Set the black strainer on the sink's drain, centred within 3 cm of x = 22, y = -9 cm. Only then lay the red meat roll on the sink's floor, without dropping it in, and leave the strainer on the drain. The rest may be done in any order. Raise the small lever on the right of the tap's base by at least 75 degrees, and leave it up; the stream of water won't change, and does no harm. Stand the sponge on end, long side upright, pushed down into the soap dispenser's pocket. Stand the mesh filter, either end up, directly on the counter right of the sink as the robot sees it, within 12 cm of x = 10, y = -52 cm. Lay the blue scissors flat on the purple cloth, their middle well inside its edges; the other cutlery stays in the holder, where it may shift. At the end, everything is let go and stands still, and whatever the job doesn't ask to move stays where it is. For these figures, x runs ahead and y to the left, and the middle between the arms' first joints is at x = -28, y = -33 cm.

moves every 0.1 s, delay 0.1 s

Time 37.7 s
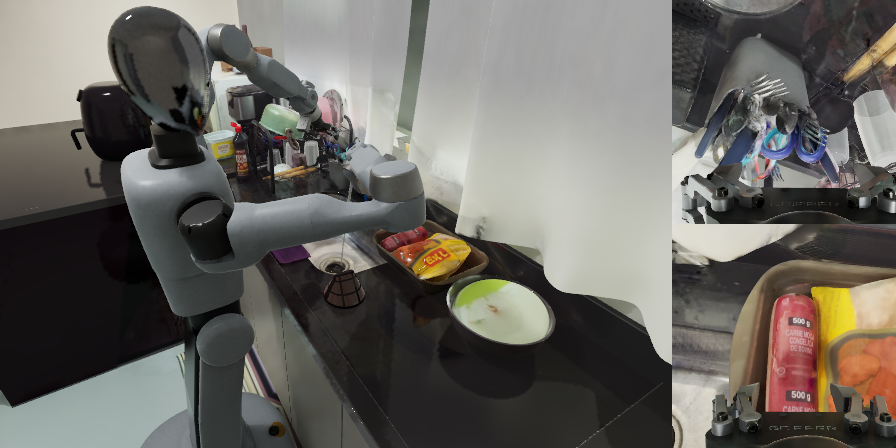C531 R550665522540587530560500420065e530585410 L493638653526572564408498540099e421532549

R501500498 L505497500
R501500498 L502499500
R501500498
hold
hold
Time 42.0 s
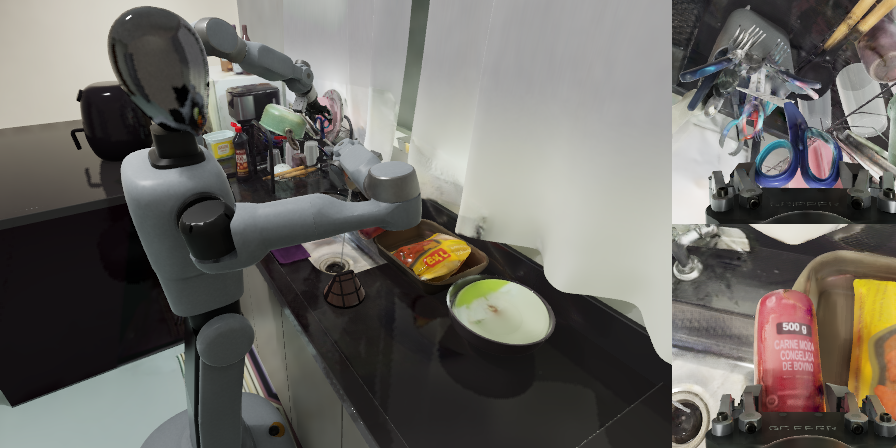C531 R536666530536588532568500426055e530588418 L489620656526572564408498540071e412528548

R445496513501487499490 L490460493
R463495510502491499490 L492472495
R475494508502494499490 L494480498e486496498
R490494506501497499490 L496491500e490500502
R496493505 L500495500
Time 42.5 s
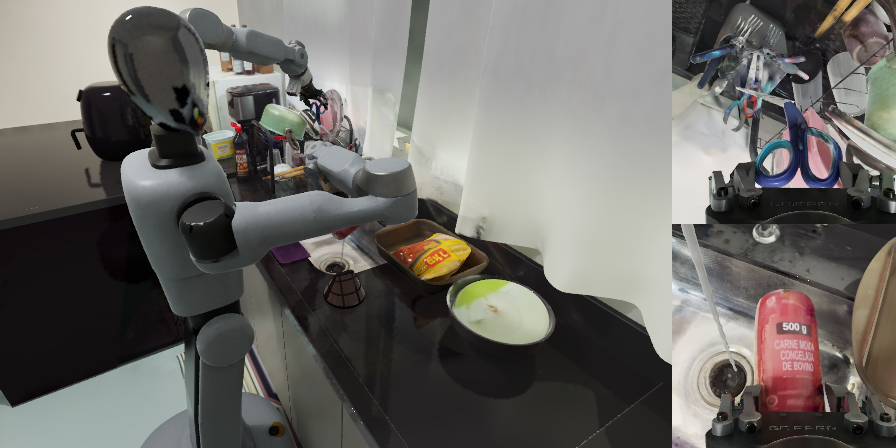C531 R515667533530588538579499438055e530588423 L485606653526572564408498540071e405523542

R501493504 L501497500
R502492504 L500497501
R502492504 L500498501
R502492504
R502494503
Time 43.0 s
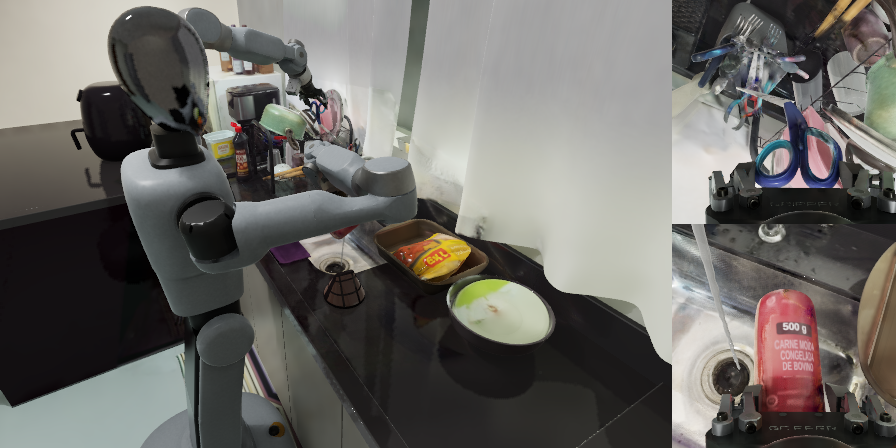C531 R514666534530587538579499439055e529588423 L485605653527572564408498540071e404523542

R501497502
hold
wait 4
R500507500 L499500488496499500490
R500514500501499500490 L499500476492498500490
R498532498500497501490 L499500455487496500490
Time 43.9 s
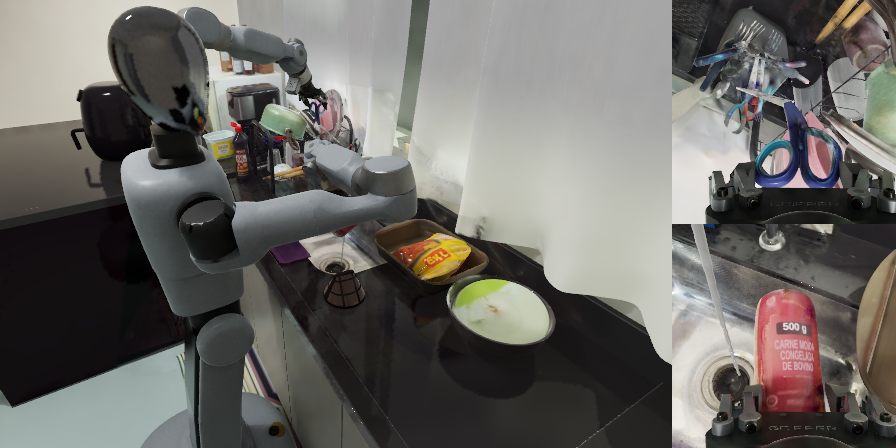C531 R515666535531586540580499439055e529589423 L485605650526574562408500538071e402523542

R498545497499497501490 L497503439482495500490
R498555496499497501490 L494506431478495500490e477497497
R498558497499496501490 L489510431476494500490e473501507
R499560496499496502490 L486517431473493500490
R501558496499497502490e499515507 L484521432472493500490
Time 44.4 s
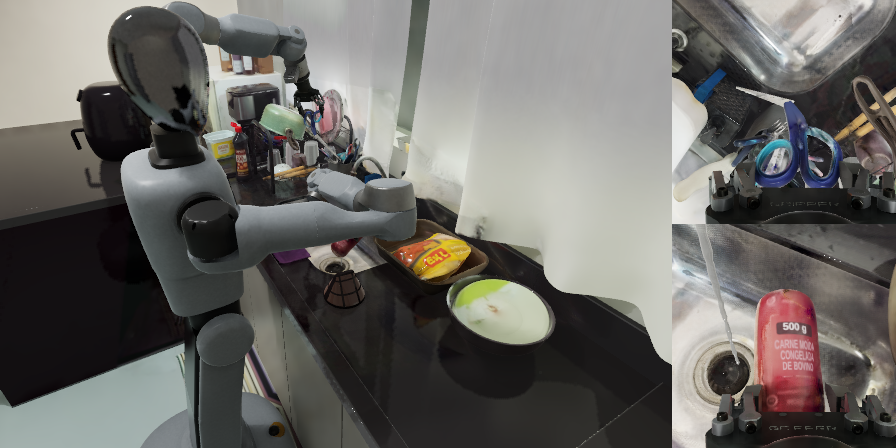C531 R515688536528586543584500445055e530599424 L481608618521592533404513525071e394522540

R504556496e498510510 L477528438470492500490e470515528
R507553497498498500490 L472533442468491501490e461525542
R509551498 L472538443466491500490
R509550497 L472538446467492500490
R508540498e496508513 L466541450467491500490e462538538
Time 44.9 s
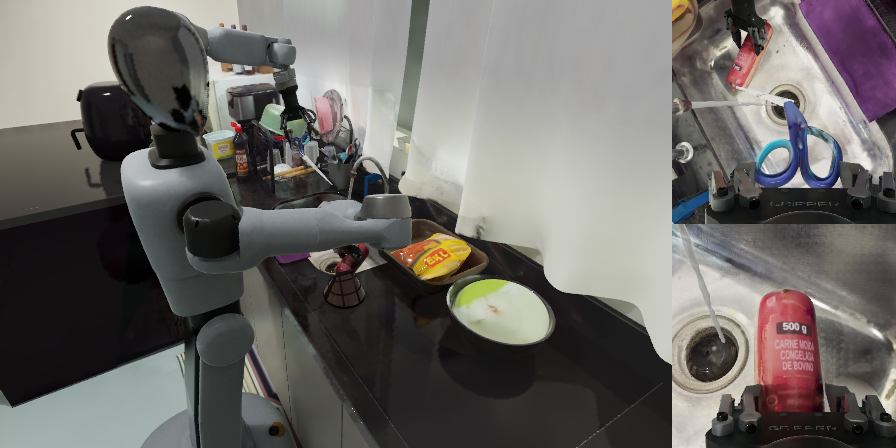C531 R519715536526586544586501448055e529608428 L468625584520595476402520497071e379532554

R506532497e496501514 L466542450467491501490e458547540
R504521499 L468544449466491500490
R503516498 L468546452467491500490
R499514498 L468553458470492501490
R498514498e497498509 L470556463473493501490e474559526
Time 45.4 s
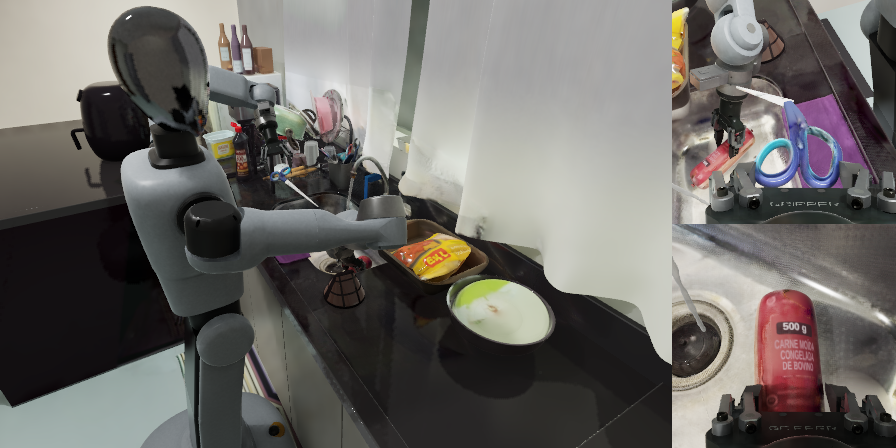C531 R521724536526587543585500448055e528610432 L453645564528571435404513473071e364553569

R498509498e498493510 L475561473478494500490e479565525
R500503498 L479565480481495500490
L486560490487496500490
R499502499 L489557495491497501490
R499502498 L496542499496498500490
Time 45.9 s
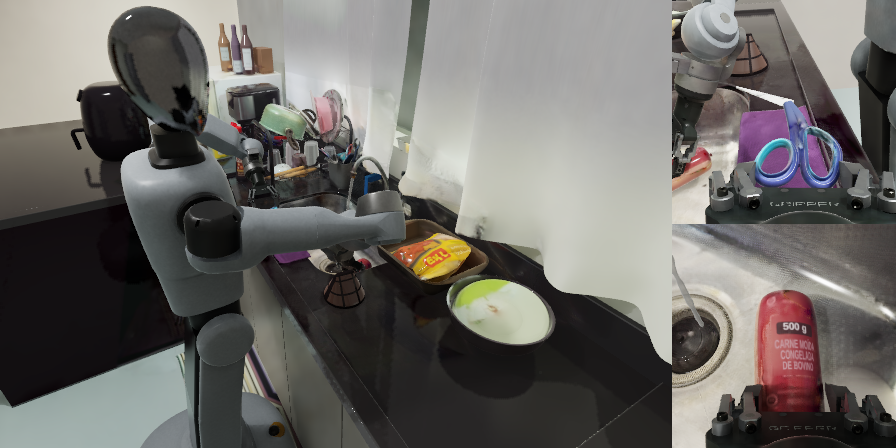C531 R521727536526587543585500448055e527609434 L442675553533547418407501463071e357582580

R499502498 L499531500
R499502499e499494505 L502518502
Re499494505 L500514500
L500507500
L500503499
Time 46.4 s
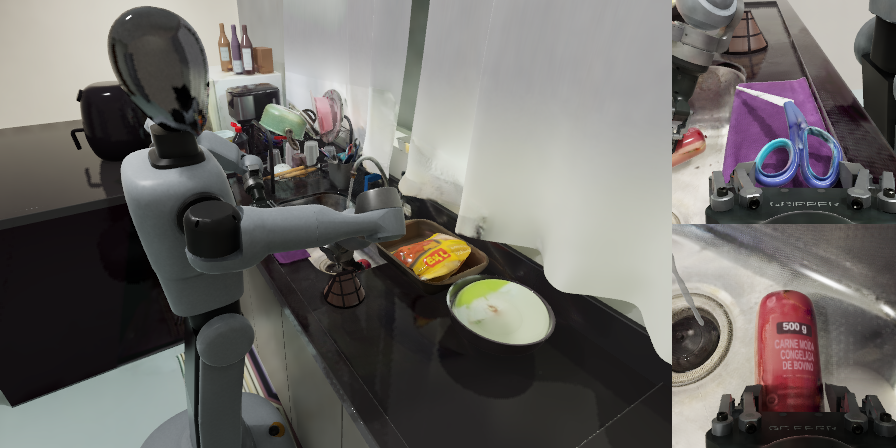C531 R520727536526587543585501448055e527608435 L442688553534545418408501462071e355596582

hold
hold
hold
R500500499500500500525 L500500499499500500518
R500500499500500500525 L500500499499500500518
R499501499500500500520 L500500500500500500515
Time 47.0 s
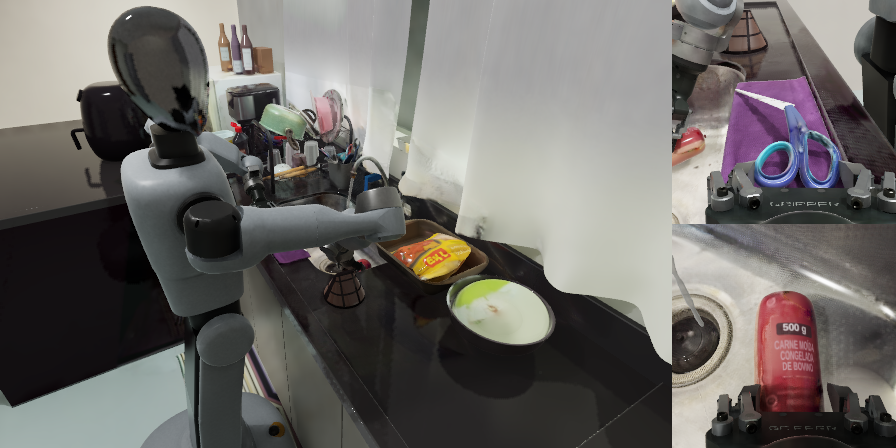C531 R521727536526587543585501448067e527608435 L442688553534545417408501462078e355597582

R498502499500500500506 L500500500500500500505
R498501499
hold
hold
R497490494 L499492500
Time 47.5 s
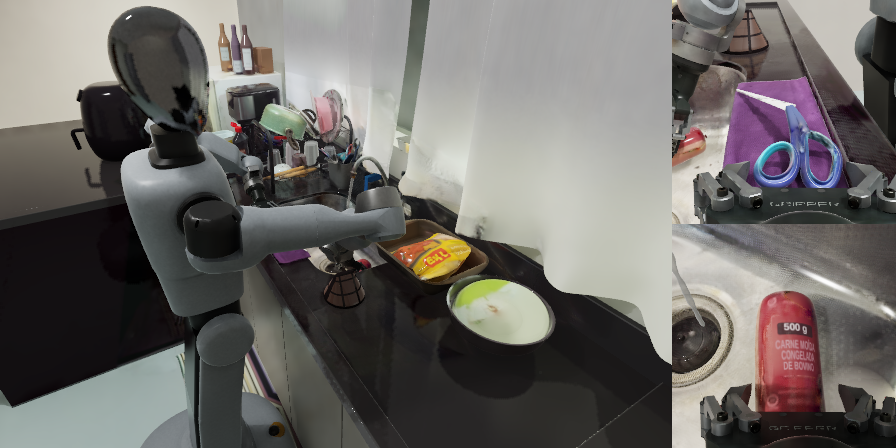C531 R520727536526586543585501448079e527606435 L442688553535545417408501462087e355596581

R494480490 L499485501
R492457489 L499471504501498500500
R490440489 L499461505500495500500
R490434495 L499461506500494501500
R491438500 L499467504500493501500
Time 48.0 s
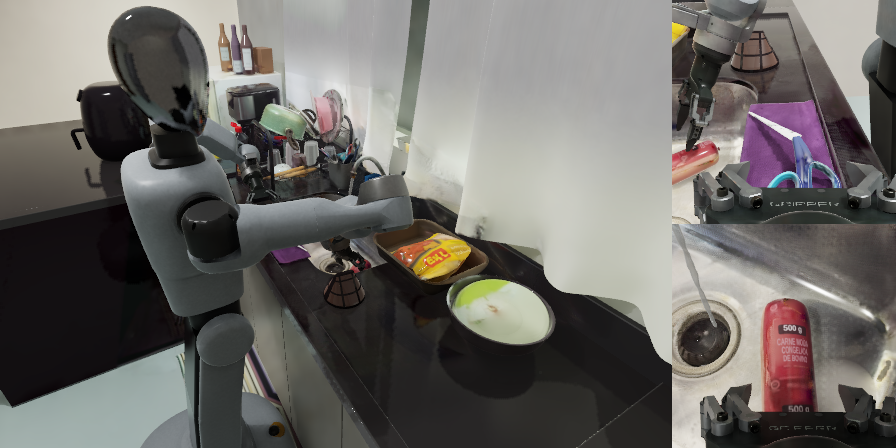C531 R517710530526587542585500447079e529597429 L442675556539545419410501457087e357581580

R494455502e502485486 L500476502500495500500e490479488
R497468502e502495488 L500484501500497500500e485494491
R498487500 L501493499
R499494501 L500497500
R501498500
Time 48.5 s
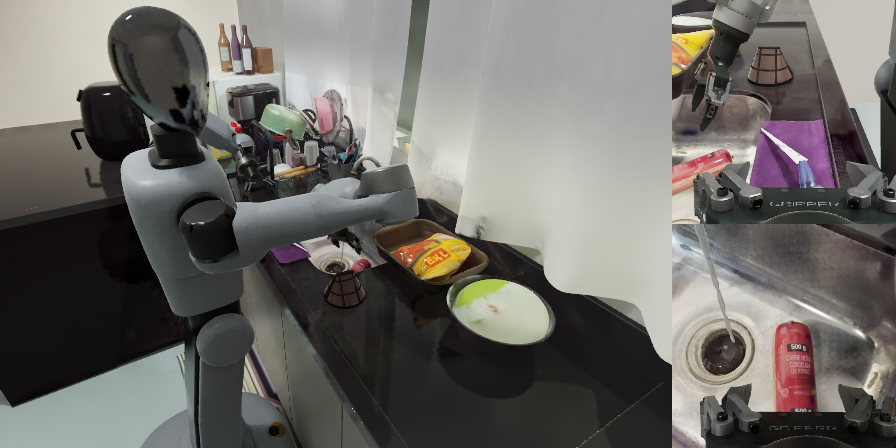C531 R514694530526587543585501448079e530590423 L442666557544545422413500451087e355571576

R501498501
R501498501
R501498501
R501498500
hold
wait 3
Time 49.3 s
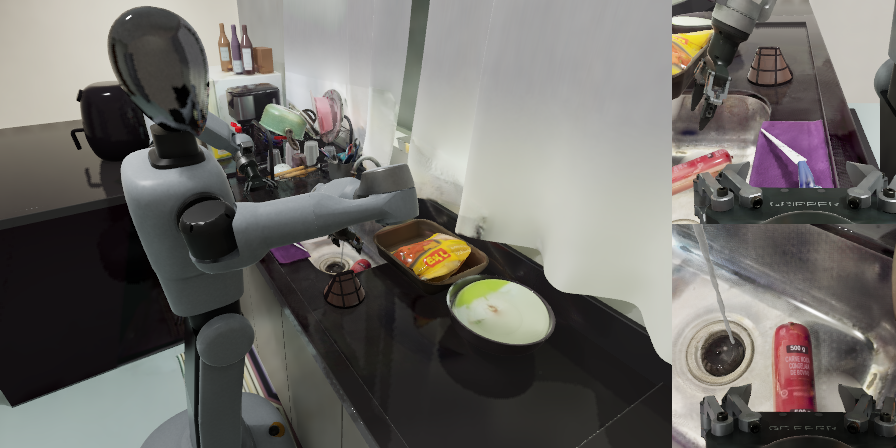C531 R514694530526586543585501448079e530589423 L442666557544545422413500451087e355571576

hold
hold
hold
hold
hold
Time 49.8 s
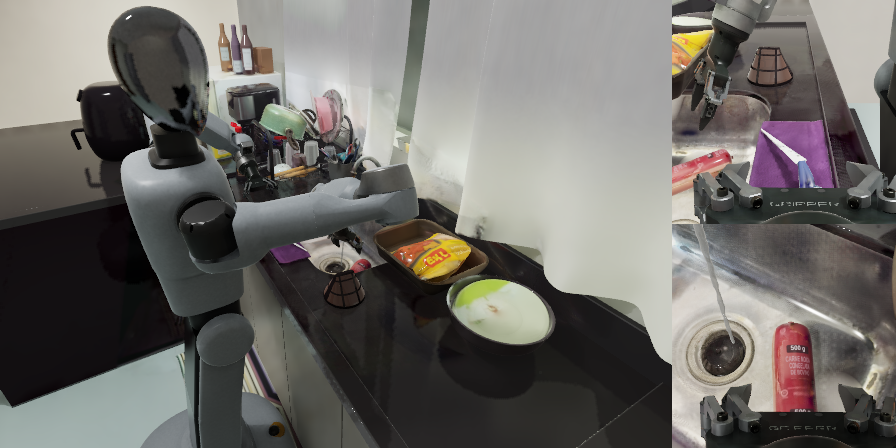C531 R514694530526586543585501448079e530589423 L442666557544545422413500451087e355571576

hold
hold
hold
hold
hold
